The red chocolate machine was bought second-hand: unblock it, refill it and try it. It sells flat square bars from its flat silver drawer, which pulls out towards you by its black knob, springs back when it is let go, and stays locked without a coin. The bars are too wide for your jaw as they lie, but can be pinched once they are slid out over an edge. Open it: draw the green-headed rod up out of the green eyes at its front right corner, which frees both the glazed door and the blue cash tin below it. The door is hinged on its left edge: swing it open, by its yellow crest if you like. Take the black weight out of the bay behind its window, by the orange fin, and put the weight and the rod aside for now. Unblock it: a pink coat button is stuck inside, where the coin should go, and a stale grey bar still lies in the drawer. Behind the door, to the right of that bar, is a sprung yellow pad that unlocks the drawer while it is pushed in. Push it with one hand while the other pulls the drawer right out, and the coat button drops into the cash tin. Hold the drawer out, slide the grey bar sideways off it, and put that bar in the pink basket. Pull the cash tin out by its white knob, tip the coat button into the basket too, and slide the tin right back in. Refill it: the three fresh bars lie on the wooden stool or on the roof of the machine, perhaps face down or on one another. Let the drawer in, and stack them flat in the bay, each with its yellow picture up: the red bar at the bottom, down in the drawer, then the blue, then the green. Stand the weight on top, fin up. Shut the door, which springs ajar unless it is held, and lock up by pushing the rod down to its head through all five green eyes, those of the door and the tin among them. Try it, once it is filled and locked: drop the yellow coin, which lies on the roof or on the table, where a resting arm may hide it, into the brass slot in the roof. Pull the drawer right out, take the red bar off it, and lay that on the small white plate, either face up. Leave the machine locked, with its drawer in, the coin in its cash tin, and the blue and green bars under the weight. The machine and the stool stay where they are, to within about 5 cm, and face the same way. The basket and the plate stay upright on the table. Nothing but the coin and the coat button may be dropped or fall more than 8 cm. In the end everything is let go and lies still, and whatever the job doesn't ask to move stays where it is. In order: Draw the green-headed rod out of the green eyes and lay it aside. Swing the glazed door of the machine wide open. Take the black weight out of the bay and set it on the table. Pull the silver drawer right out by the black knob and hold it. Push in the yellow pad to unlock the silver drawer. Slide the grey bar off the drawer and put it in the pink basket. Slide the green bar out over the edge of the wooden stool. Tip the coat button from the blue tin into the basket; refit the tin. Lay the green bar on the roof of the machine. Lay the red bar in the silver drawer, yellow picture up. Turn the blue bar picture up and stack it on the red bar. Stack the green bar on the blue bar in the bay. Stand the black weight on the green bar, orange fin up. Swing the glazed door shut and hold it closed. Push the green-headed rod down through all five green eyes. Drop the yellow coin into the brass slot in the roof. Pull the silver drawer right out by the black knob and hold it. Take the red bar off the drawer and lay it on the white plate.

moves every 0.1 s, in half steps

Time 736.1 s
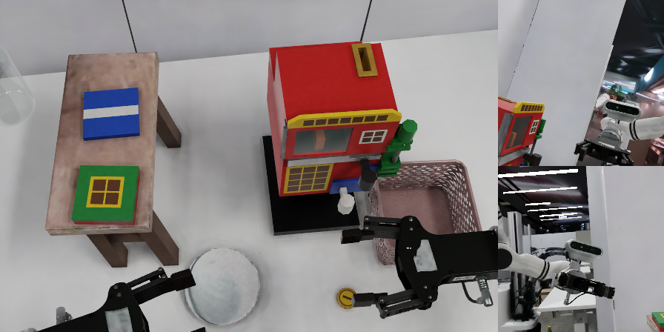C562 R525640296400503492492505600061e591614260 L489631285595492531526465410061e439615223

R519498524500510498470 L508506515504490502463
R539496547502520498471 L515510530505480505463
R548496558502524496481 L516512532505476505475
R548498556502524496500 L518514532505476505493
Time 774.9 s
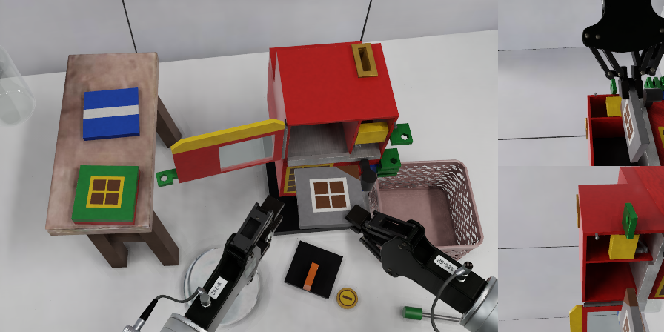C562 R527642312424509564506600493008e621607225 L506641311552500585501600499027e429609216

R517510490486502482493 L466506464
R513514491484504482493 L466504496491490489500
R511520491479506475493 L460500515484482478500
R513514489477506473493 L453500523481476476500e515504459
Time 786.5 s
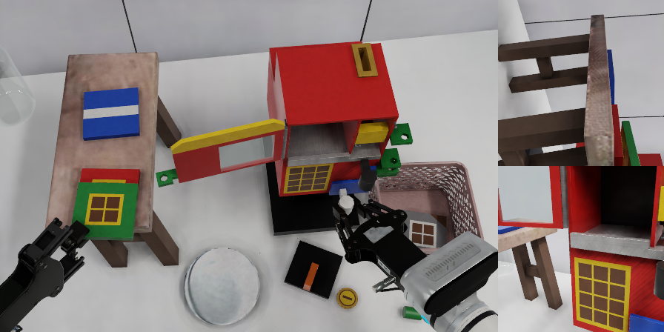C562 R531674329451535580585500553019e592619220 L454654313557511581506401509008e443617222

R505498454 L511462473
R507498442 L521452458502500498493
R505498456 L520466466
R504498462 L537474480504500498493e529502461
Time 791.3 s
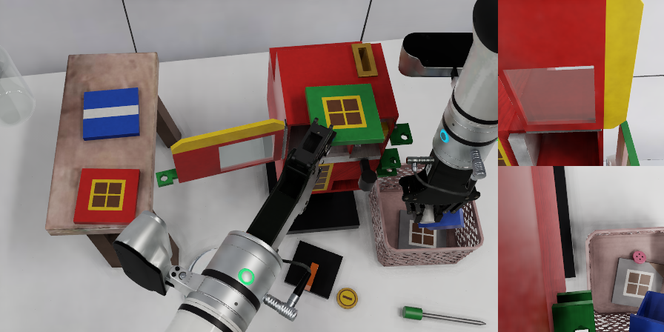C562 R556670324500600492600500502019e582593285 L520625327550505587503400505008e455619209

R506468485529490509490 L522508515502500498493
R507476475533488510490 L530512520e454500567
R505486472531488510490 L526512519504500500493
R491498475531488510490 L520512518
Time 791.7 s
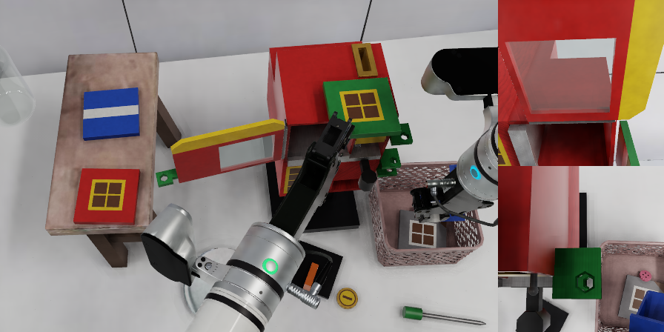C562 R556665321493599515599505512019e594605273 L526628331550504587501400504008e449619219

R484510478531490510490 L518510514
R474514479533488512490 L511510507
R476514479533488512490e547532411 L506510501
R476514479531490514490e549522407 L500508500502500500517e483494524
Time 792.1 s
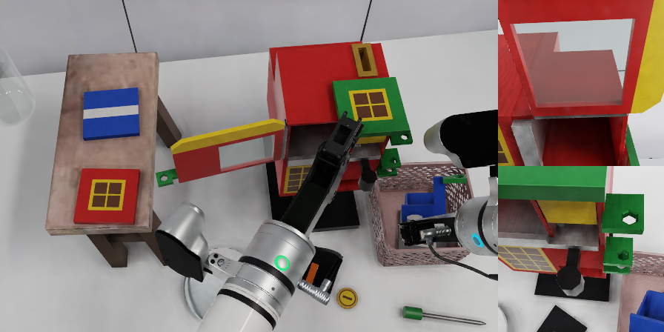C562 R550667317482591537597509523019e601613255 L528629332550503587501400503009e449618223

R480512482531490512490 L498504502502500500517e483494522
R480512482533490510490 L498502502500500500513
R478514481533490512490 L498504502
R478514483533492512490 L500506500
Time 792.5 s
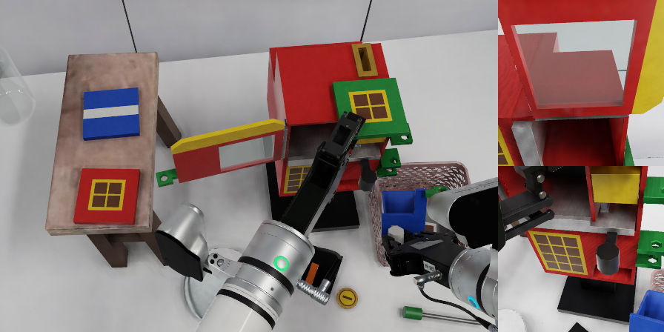C562 R545669315472579554594511533019e607615236 L528629332550502587501400502023e447618226

R480516482533492512490 L498504502
R478516481533490510490e511482409 L483504476500500502500e470490495
R480518484531490508490e495482419 L466502450e453484474
R489512489518492504490 L472504467
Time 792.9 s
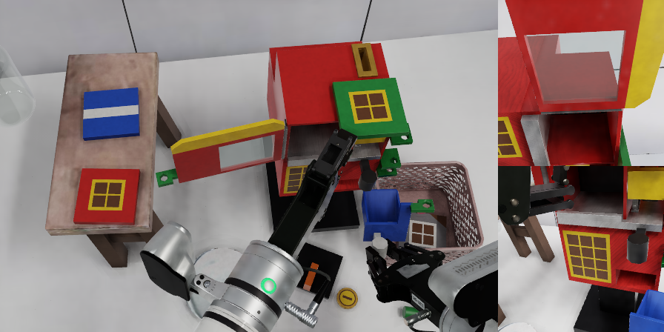C562 R540671312462561570590508542019e609612217 L525629327551502586501400502023e442616224

R487508488515494506490 L460514479498500514500
R479502493523492507490 L446516476499502524500
R483512488519494506490 L440522477495500522500
R481508492521494507490 L440520477495502524500
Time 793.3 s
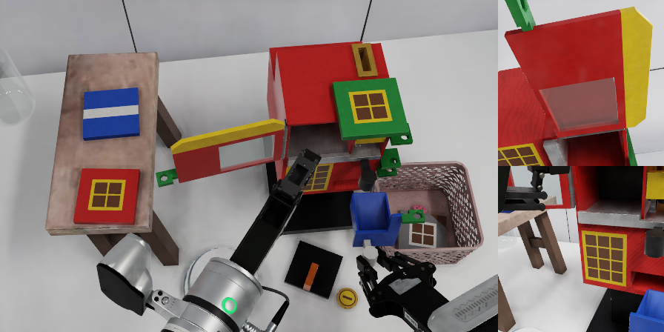C562 R537672310456550575588506548019e603612208 L516632323550509586515401502023e436613216

R477504493525492507490 L436518478497504526500e444464479
R479504493521494507490 L441518485496502520500e442462497
R483502508513496506490 L443514487497502524500
R485500522510498503490 L439510485499504528500
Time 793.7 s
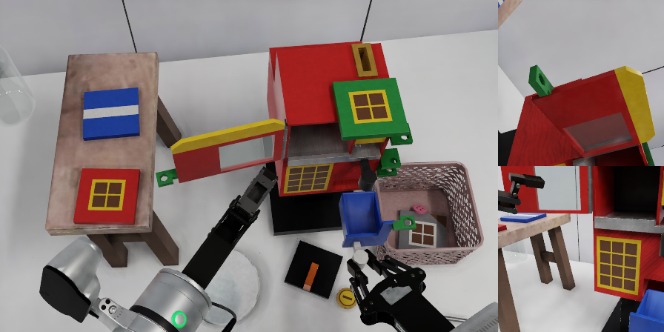C562 R534674311452537579585500552019e592613204 L502635318549521584535406503023e423604214

R488498521508498503490 L447510492499502522500
R489496509 L446510498499502526500
R494496503 L438508499498504532500
R496498502 L451504504499500522500
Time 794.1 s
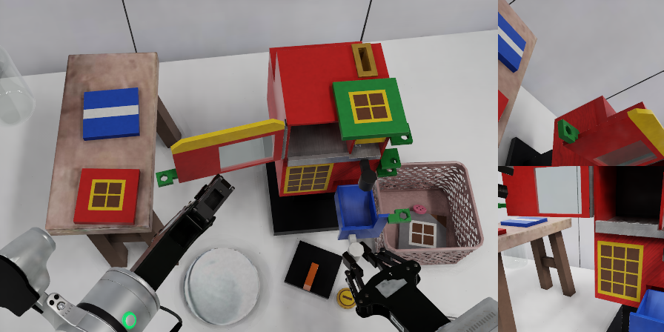C562 R532674312451534580585500553019e590614205 L490637318545531584553415503023e412592220

L457504507497502524500
L449506506494504532500
Re512500503 L431506520496502538500
Re514500504 L437508519494504536500
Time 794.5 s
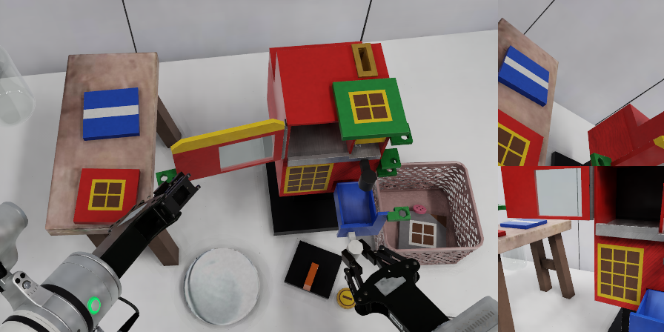C562 R532673313451534580585500552019e591614206 L479639320539543581571429504023e407578230

L445506524492504535500
L449508526490504537500e501408581
L458508531486506535500
L462508534486508533500
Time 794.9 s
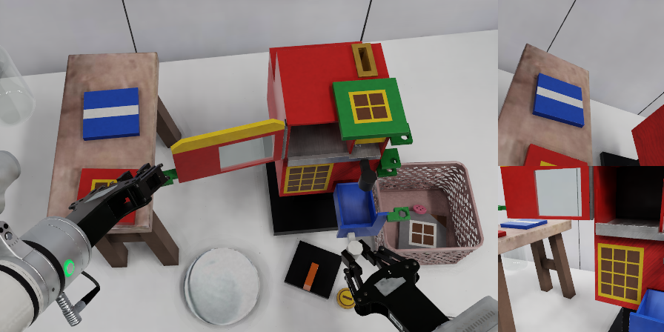C562 R532673313450534580585500553019e591614206 L470642324530558576585448506023e407562244

L466508534486508533500
L470512533484508532500
L474512533491512525500
L487500525501510512500
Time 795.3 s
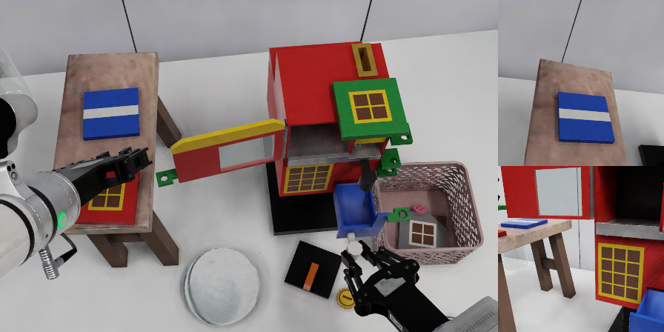C562 R532673313450534580585500553019e592614206 L463645331520570569595469503023e415547258

L498504502
L502502496
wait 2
L502500500e500500500
L504496504502502498500e498500498
L507486511504504496500e496500496
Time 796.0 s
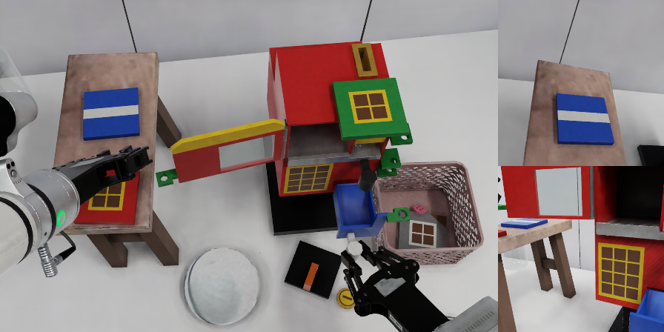C562 R532673313450534580585500553019e592614206 L464644331522569569595468502023e415547258

L508480517507504495500e495500491
L507474523511504493500e493500491
L510472521511506491500e491500489
L508470519511508493500e490500485
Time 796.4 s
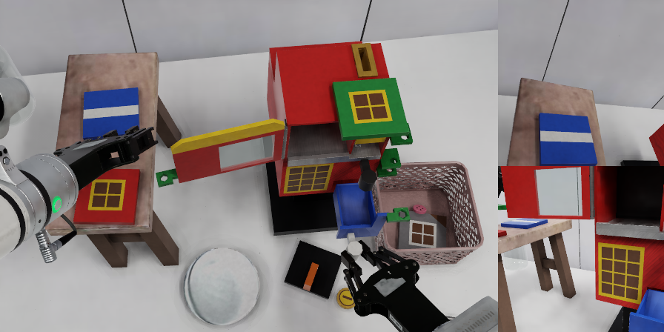C562 R532673313450534580585500553019e592614206 L466639335529563572593462496023e414547256

L506470517511510495500e490498483
L503474512509510495500e490498483
L497480508506512497500e488498482
L492486503504512500500e488498481
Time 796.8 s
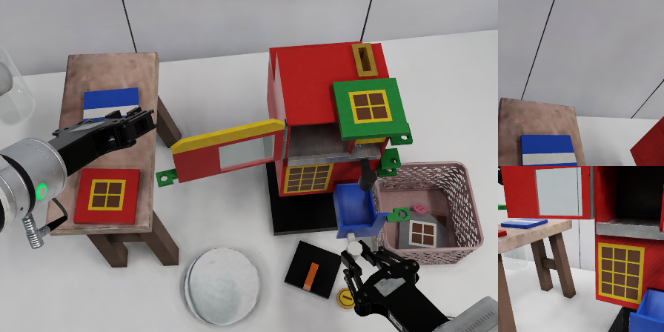C562 R532673313450534580585500553019e592614206 L467634338537558573590459487023e411546252

L484494498504512504500e488498481
L476500495501508506500e490498481
L467508492499508512500e490498479
L459512491497506512500e490496479
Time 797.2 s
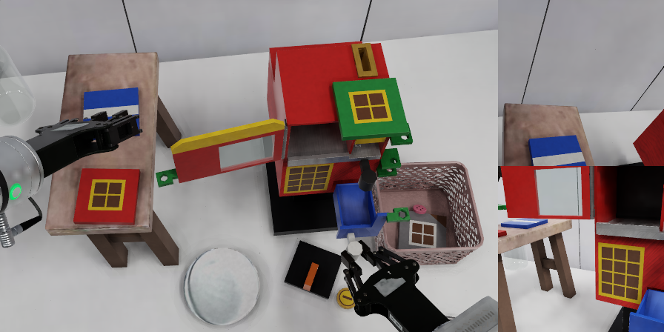C562 R532673313450534580585500553019e592614206 L464634337539559571591462482023e410546249

L447516490496504514500e490496479
L439520489496504518500e492496481
L435520490496500518500e492496481
L431520490496500520500e494496483
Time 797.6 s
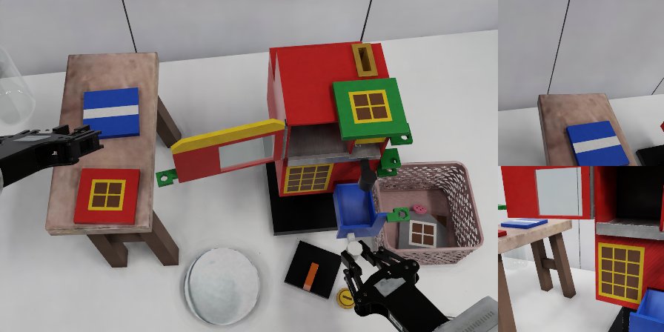C562 R532673313450534580585500553019e592614206 L453638335534565568594471481023e408546245

L430518492494496517500e494496485
L432516492494494515500e497494490
L438512493496496514500e497494490
L448508498499496512500e497498490
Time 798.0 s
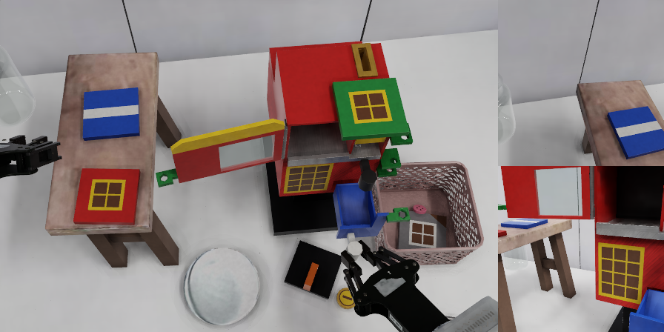C562 R532673313450534580585500553019e592614206 L439641333524571567597482485023e407545242

L460506497499496510500e499498494
L476504497499498506500e498498496
L488500501e498500496
L494500501
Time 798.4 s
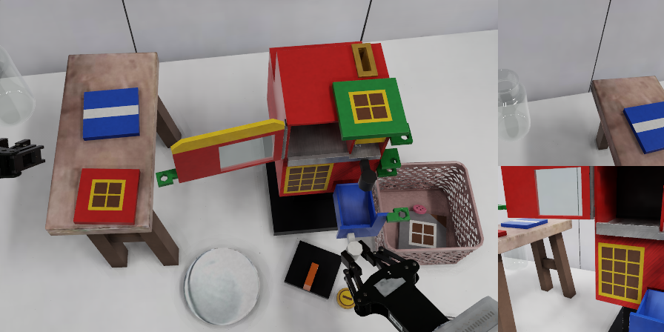C562 R532673313450534580585500553019e592614206 L435642332521572566598485486023e407545241

L496500502
L496500502
hold
hold
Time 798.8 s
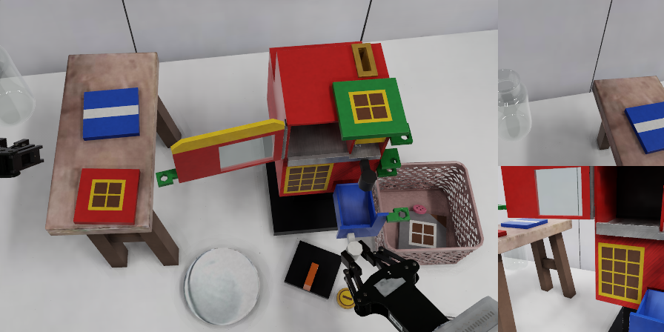C562 R532673313450534580585500553019e592614206 L435642332520572566598485486023e407545242

hold
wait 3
L527508509489500505500
L552518520479500510500
L563514527481506512500
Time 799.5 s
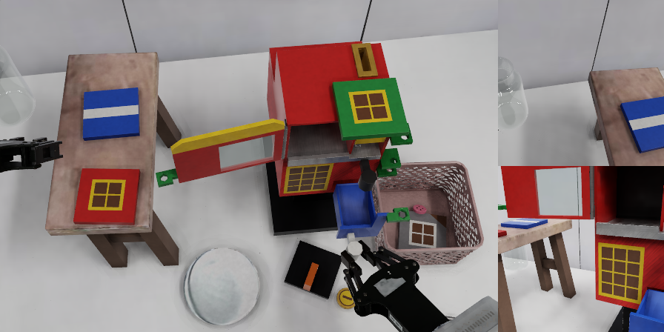C562 R532673313450534580585500553019e592614206 L440644335517579559599487489023e410545248

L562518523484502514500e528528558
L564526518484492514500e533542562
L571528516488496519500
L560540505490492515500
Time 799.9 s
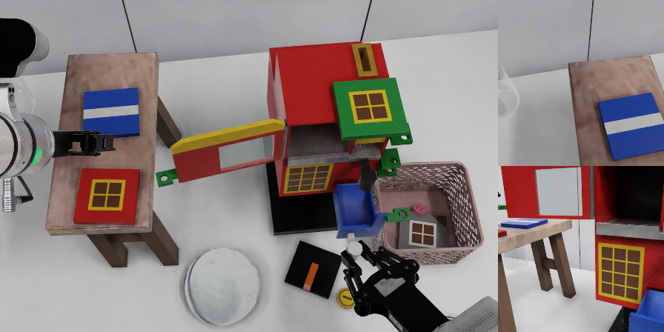C562 R532673313450534580585500553019e592614206 L452649339506585552600496496023e417551261

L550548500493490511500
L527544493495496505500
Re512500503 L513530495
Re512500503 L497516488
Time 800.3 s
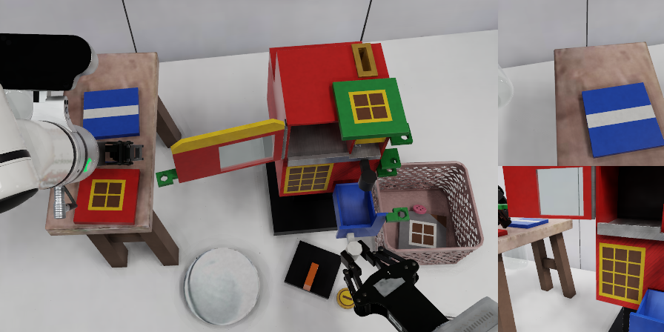C562 R532673313450534580585499553019e592614207 L457656339501587550600500499023e422557267

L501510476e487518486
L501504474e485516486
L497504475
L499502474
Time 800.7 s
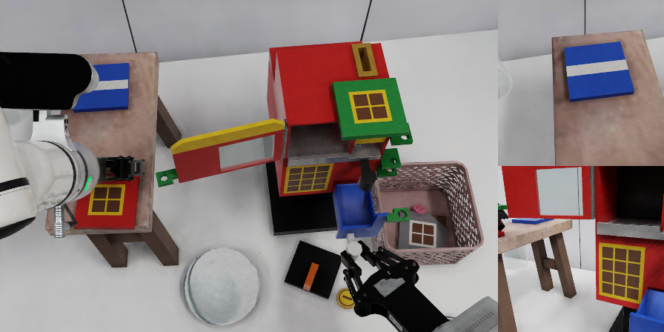C562 R532673313450534580585500553019e593614207 L458657334501587550600499498023e420559264

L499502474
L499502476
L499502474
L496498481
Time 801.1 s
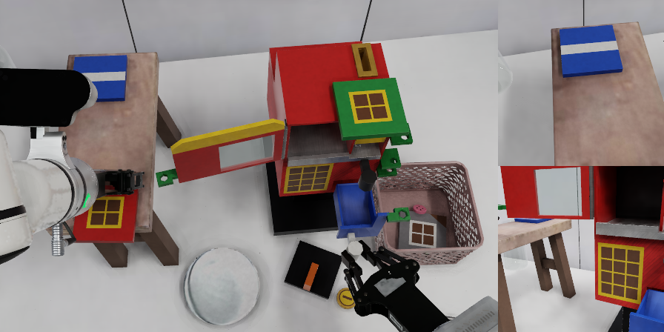C562 R532673313451534580585500553019e593614207 L458656330501587550600499498023e418559262

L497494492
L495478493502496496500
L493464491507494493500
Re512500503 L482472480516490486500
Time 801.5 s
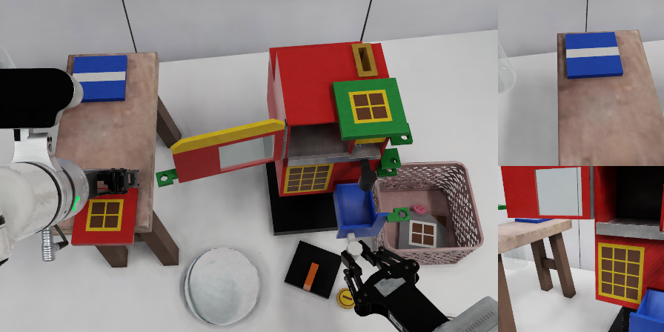C562 R532673313450534580585500553019e593614207 L457652328503585552600497501023e416557260

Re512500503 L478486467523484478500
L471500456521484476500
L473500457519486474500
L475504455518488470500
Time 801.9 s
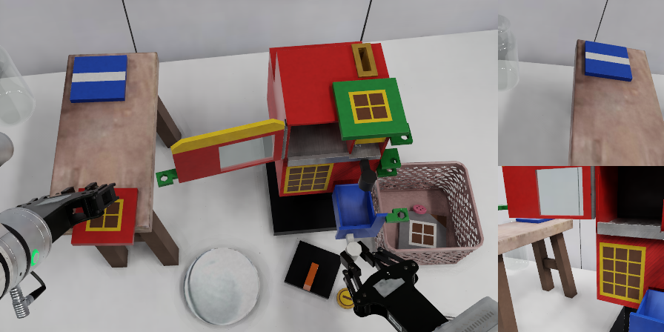C562 R532673313450534580585500553019e594614207 L453650321512573567596475510023e405564238

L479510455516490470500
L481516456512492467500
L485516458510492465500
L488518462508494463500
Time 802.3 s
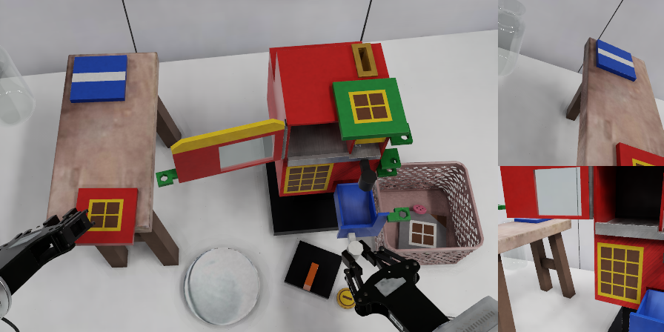C562 R532673313451534580585500552019e594614207 L449651314523563574589455511023e403571216

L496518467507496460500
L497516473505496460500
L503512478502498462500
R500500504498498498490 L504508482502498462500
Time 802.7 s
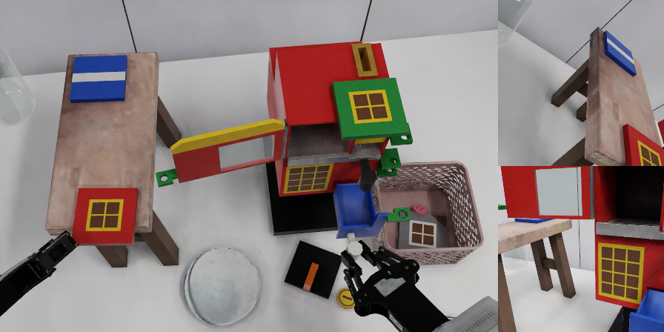C562 R532674313450535580585500553019e595614208 L448655309538551577571430511023e407578205

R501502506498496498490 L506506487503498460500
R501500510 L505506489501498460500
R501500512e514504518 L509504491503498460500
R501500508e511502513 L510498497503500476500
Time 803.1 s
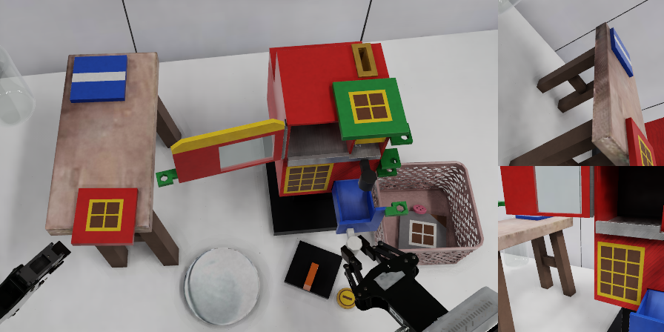C562 R532674314450535579584499554019e597615210 L447657306548540578551415512023e409584206

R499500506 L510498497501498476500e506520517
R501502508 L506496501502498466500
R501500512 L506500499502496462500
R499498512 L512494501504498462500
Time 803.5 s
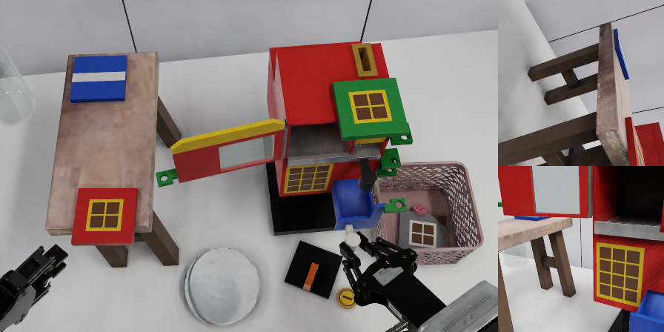C562 R532674316449535579584500554019e598615212 L447657306553529580532406513023e412590210

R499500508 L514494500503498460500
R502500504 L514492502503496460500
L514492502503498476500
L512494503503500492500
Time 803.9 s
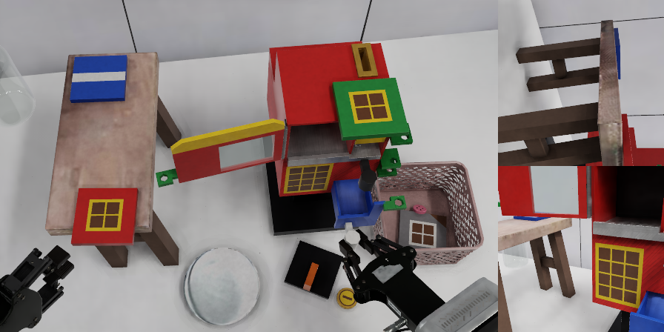C562 R532674316449535579584500554019e598615213 L449656305557515581509401512023e418599216

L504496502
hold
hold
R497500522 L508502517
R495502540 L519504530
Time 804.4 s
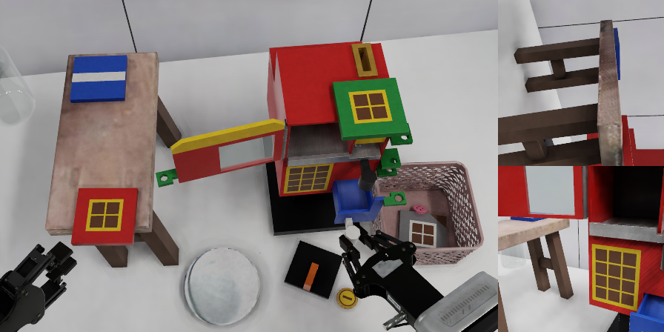C562 R532674319449535579584500554019e598616215 L450657307556515581509401512023e418600217

R493502543 L520502533
R491502539 L517502524
R495502530 L514502520
R495502522 L514502518
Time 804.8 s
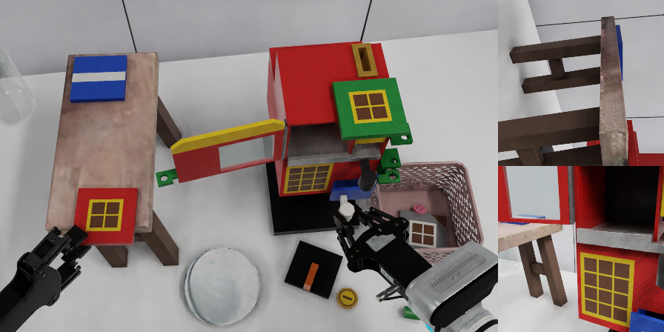C562 R531674327449535579584500554019e597618221 L453657312557515581509401512023e419601220

R498502520 L509500511500502498477
R498502520 L504500504500502498477
R499502510500500500514 L502500500500500500488
R500500500500500500512 L500500500500500500492
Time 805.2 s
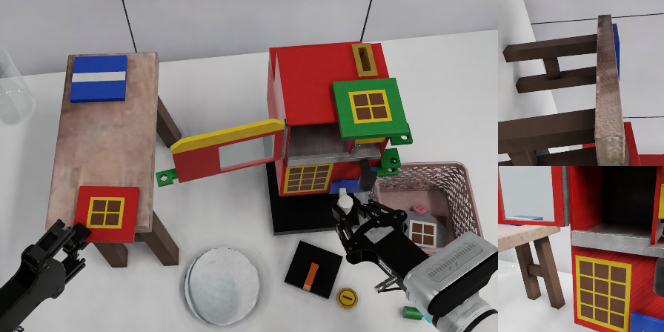C562 R531674329449535579584500554024e597618223 L454656313557513581507401511009e420601221

R500500500500500500509 L500500500500500500492
L500502500500500500493
L500504500
L500504500
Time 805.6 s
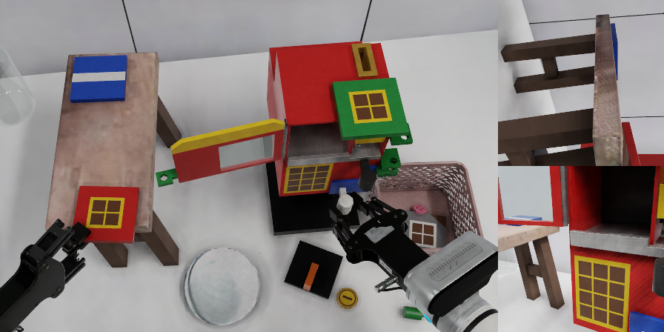C562 R531674329449535579584500554029e597618223 L454656313557512581507401510008e420601221

hold
hold
R495502505 L500492496
R493504511 L501478492
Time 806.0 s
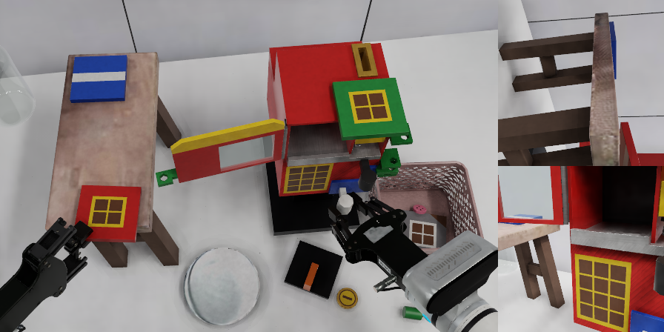C562 R530675329449535579584500554029e597618224 L455655313557512581507401511008e419600219

R493502509 L505464470
R495500505 L513456455
L506472464
R500500504 L524490483498496502493
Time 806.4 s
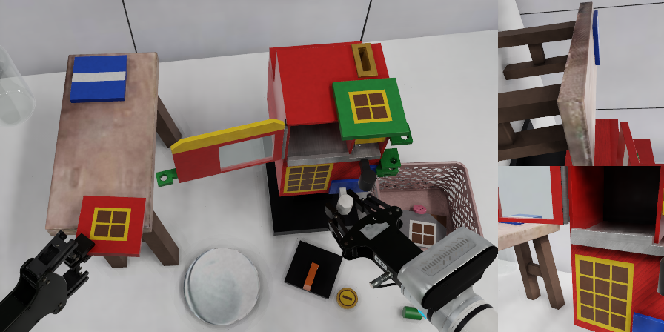C562 R530675330449535579584500554029e596619225 L457649307558513581507401511008e415594211

L553490492500494502493
R498500504 L562490489
R508494487 L557498495496496502493
R517486472 L564496499
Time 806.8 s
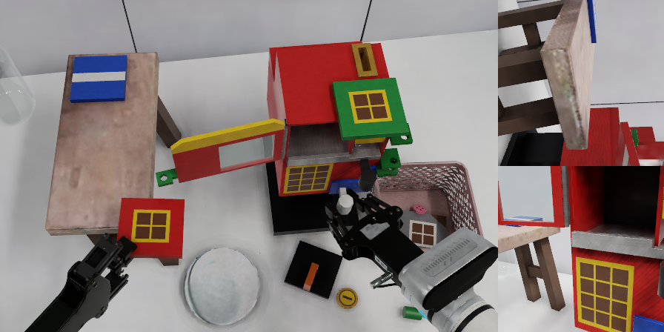C562 R530674330449534579584500554029e596619225 L469647306555515582509401512008e416595204

R524488467 L564494499500496500493
R526486471495500507500 L564496505
R521482474492500515500 L569494510498496500493e525524493
R522480480492502515500 L567492512e525524497
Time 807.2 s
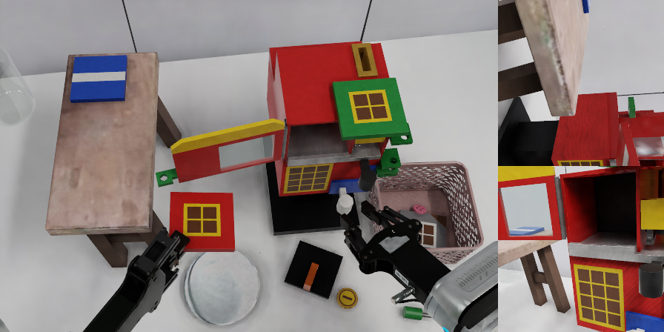C562 R534670324447533578584508554029e604616220 L485646307553516583510401512008e423600201

R516480488490502517500 L567494512
R511478495487500523500 L567494516498496500493
R508478497489500523500 L567490516
R508476499490500521500 L564492520
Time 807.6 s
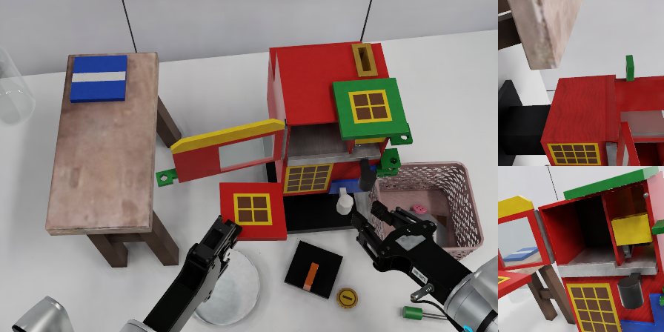C562 R536666323443531576582527551029e611613222 L498646310552517584510402514008e431607200

R504476498487500523500 L566492522498498498493
R506476501490498521500 L566486522498498498493
R506476499490498521500 L564488524498496498493
R508476501488500521500 L563492526
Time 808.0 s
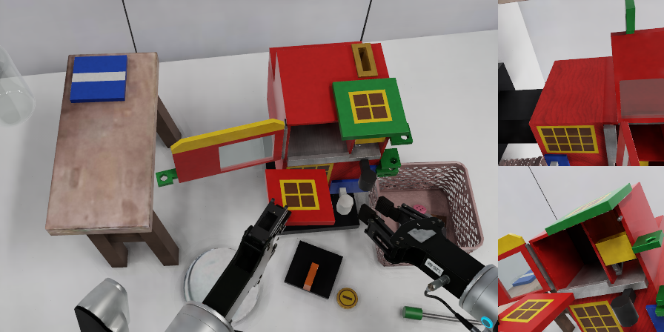C562 R537661323438528573576545548029e617609226 L511645315550519584510402515008e442613201

R508476501488500521500 L563488526
R508470501487500527500 L535492514
R510466501482500530500 L509494505
R512464503480500532500
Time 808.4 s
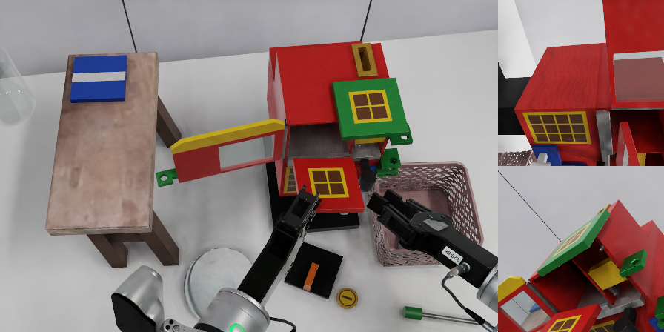C562 R539655323433523571564565540029e623605231 L518644317550518585509402516008e449616203

R512462503482498532500
R510460503482498532500
R513464506480500530500
R513462506480500530500
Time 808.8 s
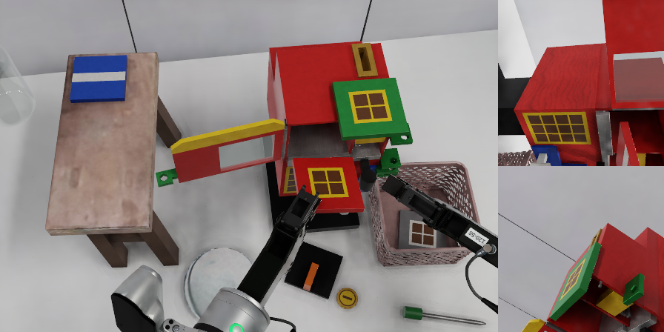C562 R541647324428516568545584528029e629600237 L518644317550518585509402516008e449616203

R511462505480500530500
R511460507480500532500
R513462508480500532500
R511466507483498528500
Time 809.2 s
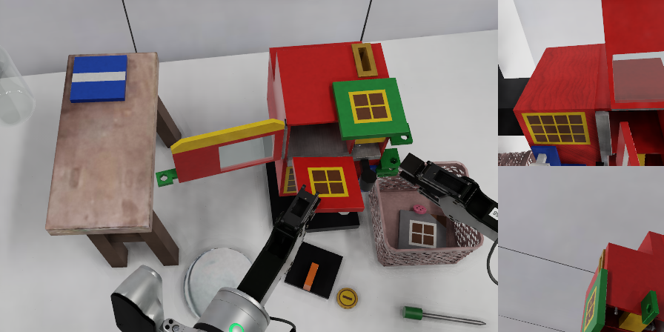C562 R543639325425508566523596514029e632595241 L518644317550518585509402515008e449616203

R509472507485498522500
R507476507488500517500
R506486503495500509500
R502488500495500509500
